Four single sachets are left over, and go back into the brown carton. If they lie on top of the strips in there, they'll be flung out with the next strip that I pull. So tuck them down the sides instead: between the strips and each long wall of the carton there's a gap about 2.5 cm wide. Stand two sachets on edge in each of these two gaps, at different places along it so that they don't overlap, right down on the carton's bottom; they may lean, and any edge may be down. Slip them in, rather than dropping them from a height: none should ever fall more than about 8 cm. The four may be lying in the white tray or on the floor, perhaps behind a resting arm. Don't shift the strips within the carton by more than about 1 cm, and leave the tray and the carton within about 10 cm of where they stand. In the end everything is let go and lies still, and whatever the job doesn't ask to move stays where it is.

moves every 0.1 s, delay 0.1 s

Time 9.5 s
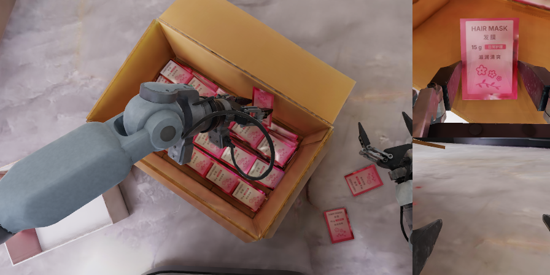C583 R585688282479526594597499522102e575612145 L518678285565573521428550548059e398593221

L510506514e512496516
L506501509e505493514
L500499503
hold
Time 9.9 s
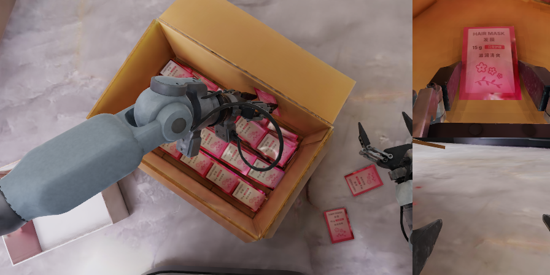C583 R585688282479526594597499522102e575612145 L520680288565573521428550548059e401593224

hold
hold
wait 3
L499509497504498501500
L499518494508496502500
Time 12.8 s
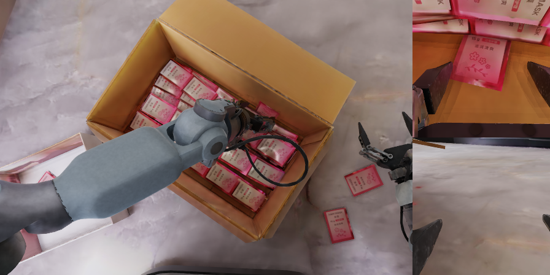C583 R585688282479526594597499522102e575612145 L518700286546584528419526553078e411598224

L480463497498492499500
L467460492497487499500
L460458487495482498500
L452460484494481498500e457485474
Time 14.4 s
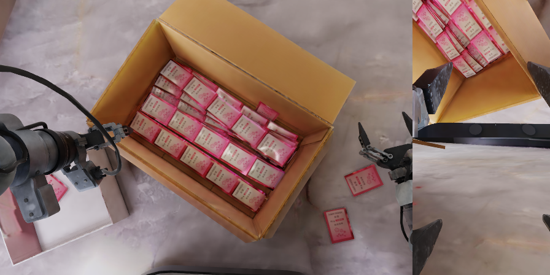C583 R585688282479526594597499522102e575612145 L437655265522596520408527471078e361558189

L435521481489488503500
L440530478488489502500
L441537477487489502500
L445543476487488501500
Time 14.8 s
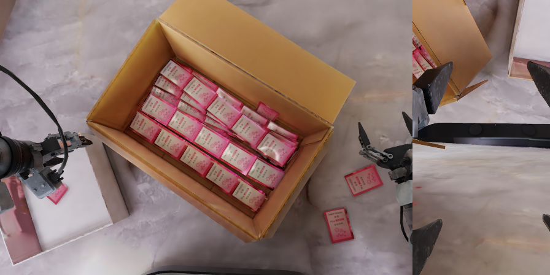C583 R585688282479526594597499522102e575612145 L413664258518598507414519453078e358549184

L447545477488488501500
L449547474488489502500
L449547475490488502500e505522500
L450547475492487502500e506522498
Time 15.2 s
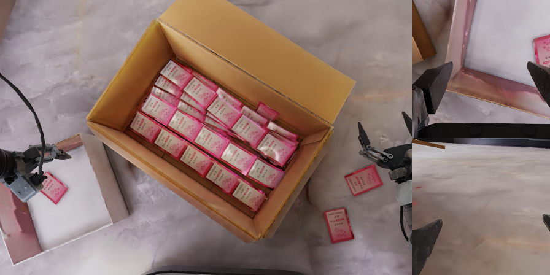C583 R585688282479526594597499522102e575612145 L391684248517598493423508436078e359555185

L449546475493487502500
L454544478495489502500
L459543479496490503500
L471540482497492502500
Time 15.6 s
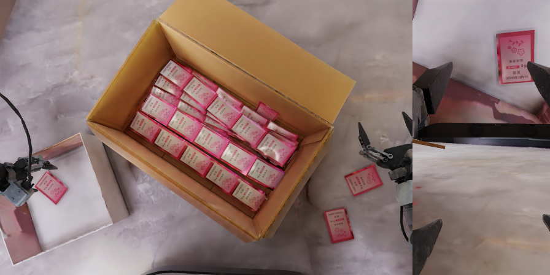C583 R585688282479526594597499522102e575612145 L373702241516598489434502425078e362564185

L479537486498495502500
L488529491499497501500
L494523494
L496512497
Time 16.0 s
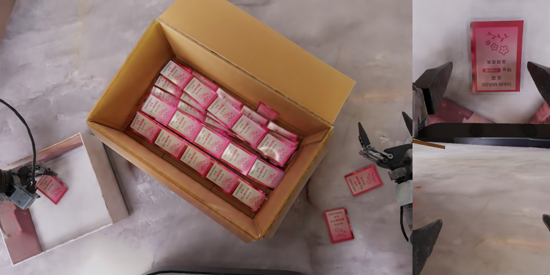C583 R585688282479526594597499522102e575612145 L369713237516598489438501422078e365572186

L498503498
hold
hold
hold
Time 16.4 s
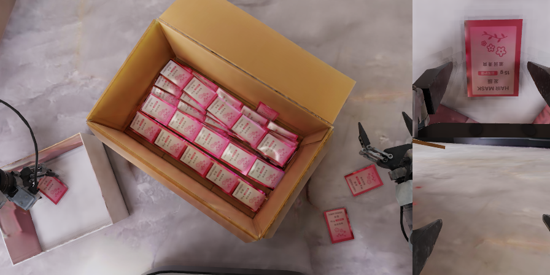C583 R585688282479526594597499522102e575612145 L368715236515598488438500421078e366574187

hold
L500502498499500500492
L500503495499500500492
L501504494500499500494
L501504496
L500504496
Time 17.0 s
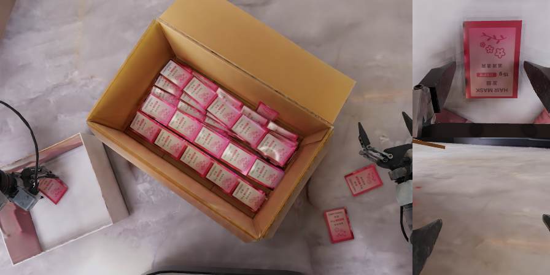C583 R585688282479526594597499522102e575612145 L368716236516598489439501421072e367574187

L500504498
L500505498e500498507
L500505498e500498508
L498503499
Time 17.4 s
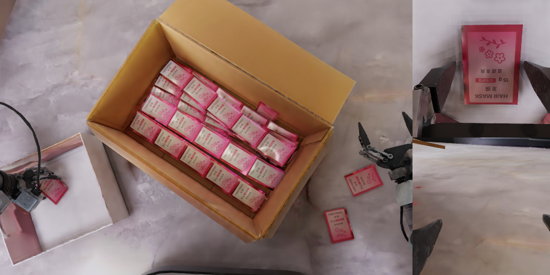C583 R585688282479526594597499522102e575612145 L369717235516598489439501421072e367574187

L497502500
L499503500
L500504500
L500500500
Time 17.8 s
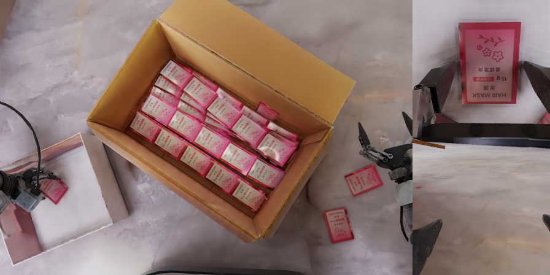C583 R585688282479526594597499522102e575612145 L368718235516598488439500421072e367574188

hold
L500500500
hold
L499499498500500500483
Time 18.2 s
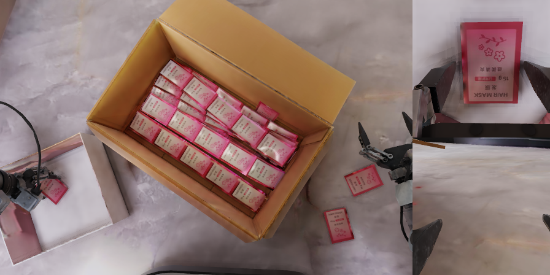C583 R585688282479526594597499522102e575612145 L368718235516598489439501421072e367574189

L499499498500500500483
L500500499500500500488
L501501500500500500495
L501501499500500500495
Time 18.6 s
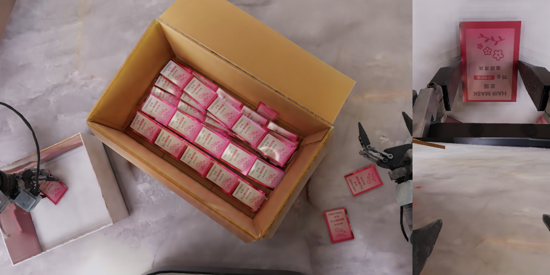C583 R585688282479526594597499522102e575612145 L368717235516598489439501421059e366572188

L501501499500500500495
L502491500500500499505
L502482500
L503468503501502499500
L508459507502503498500
L516449512504506497500
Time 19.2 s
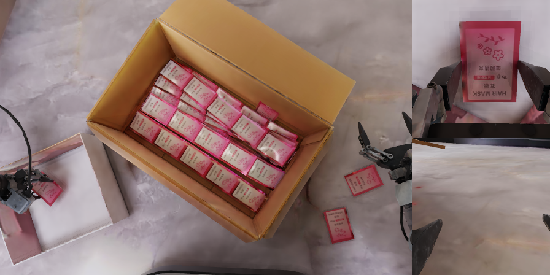C583 R585688282479526594597499522102e575612145 L368708236517598489438502421059e363565186

L521443515505507496500
L528442517507509495500
L531443519508510494500
L538445521510511494500
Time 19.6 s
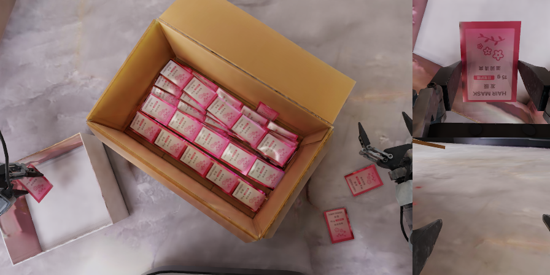C583 R585688282479526594597499522102e575612145 L377683242522597495430513430059e357547181

L540447523511512494500
L547452524512514494500
L551457525513514495500
L556464526513514495500
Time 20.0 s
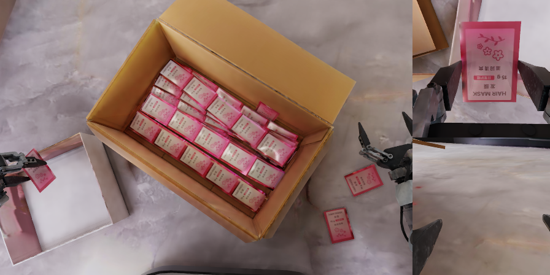C583 R585688282479526594597499522102e575612145 L394664251529595507420528447059e356536179

L558468528513515495500
L559474531513514495500
L560478533513514495500
L560482534512514495500
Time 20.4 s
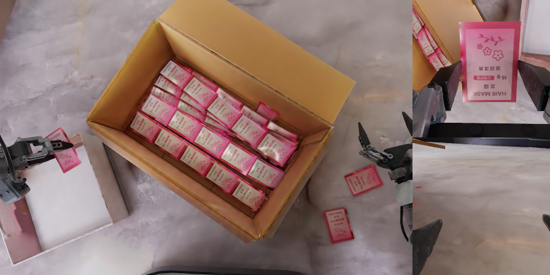C583 R585688282479526594597499522102e575612145 L414655260536592515414539467059e356537180

L560483535512513496500
L559488536512513496500
L560490535512514496500
L560494534512514496500
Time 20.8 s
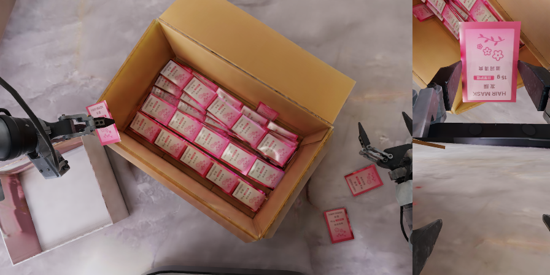C583 R585688282479526594597499522102e575612145 L441650275546586523412548495059e360554187

L559497534513514496500
L559500532513515496500
L559503530512515496500
L555503528511515497500
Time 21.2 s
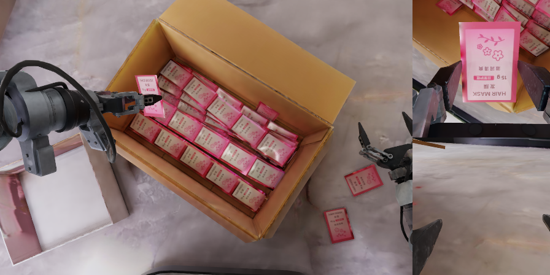C583 R585688282479526594597499522102e575612145 L462650286554580527416550520059e367569197

L550503527509515498500
L541505523507513499508e521506539
L534508519505511500500e517497538
L521516511503508501500
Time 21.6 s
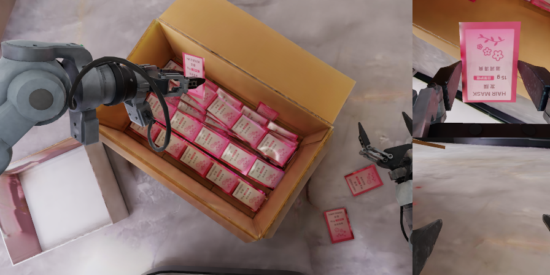C583 R585688282479526594597499522102e575612145 L483652297562575524425548545059e377579211

L517521506502505500500
L510533500
L510540496e510503512
L509542494e510501513
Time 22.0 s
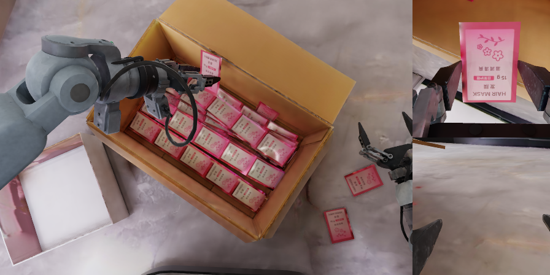C583 R585688282479526594597499522102e575612145 L489663298564573524427548549059e382581217

L508538496
L509528503
L509523504
L509519505
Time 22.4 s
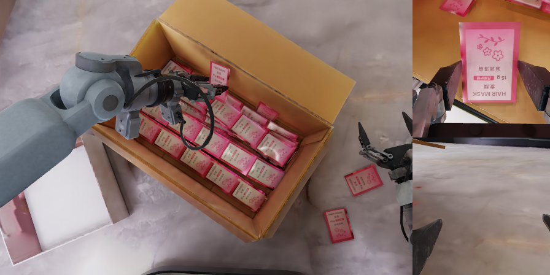C583 R585688282479526594597499522102e575612145 L493675298563574523427547549059e387583221

L509516507e512501514
L509511510e512498516
L509507514
L506501511
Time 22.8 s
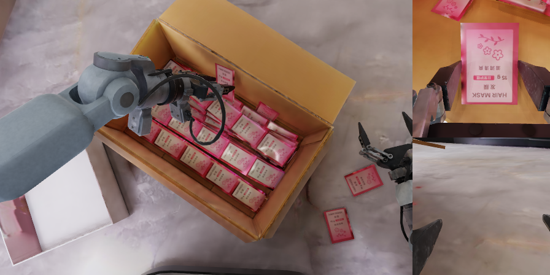C583 R585688282479526594597499522102e575612145 L496680300563574522427547549059e391584225

L501499504
L499499501
Le499496503
Le500496503
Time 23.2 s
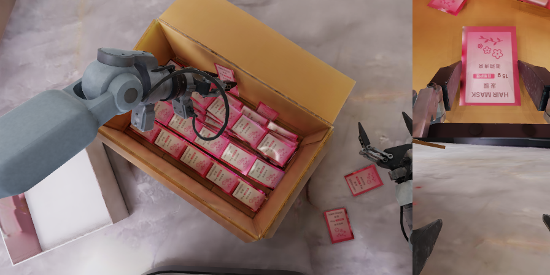C583 R585688282479526594597499522102e575612145 L497680301563574523427547549059e393584226

hold
hold
hold
L501505501
L503511502
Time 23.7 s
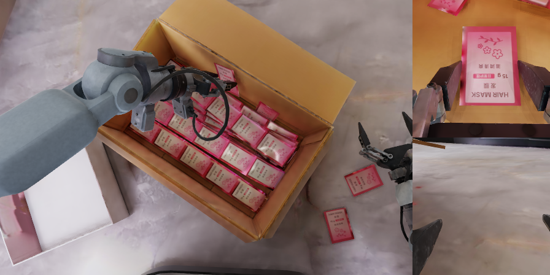C583 R585688282479526594597499522102e575612145 L497680301563574523427547549059e393583227

L502520499504498501500
L500525497508497502500
L499534492509498508500
L502537493510499513500
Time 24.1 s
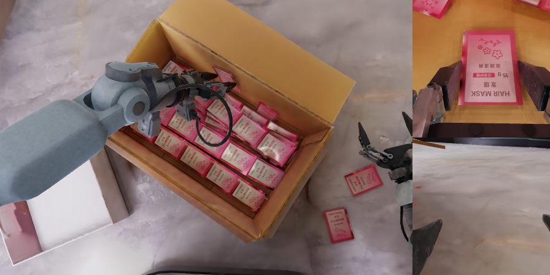C583 R585688282479526594597499522102e575612145 L496690303558575533422537551059e396587225

L506532494506501510500
L505530493501502506500
L498527499495502507500
L497524499490502508500
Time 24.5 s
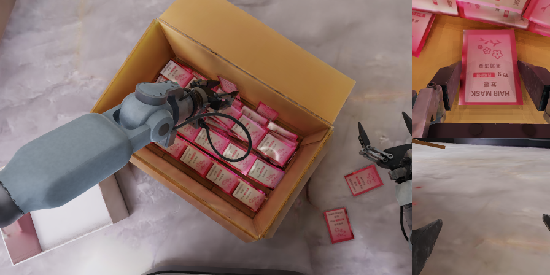C583 R585688282479526594597499522102e575612145 L498700301550579535420527554059e401591226

L500510503494501504520
L499501505499500501520
L498502500499500501515
hold
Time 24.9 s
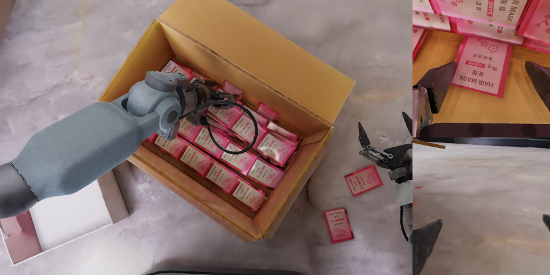C583 R585688282479526594597499522102e575612145 L497704301546584529419526553076e406591229

hold
hold
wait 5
R498501497500503502476 L498490500500500499500
R497501493501507505476 L496481500500499498500
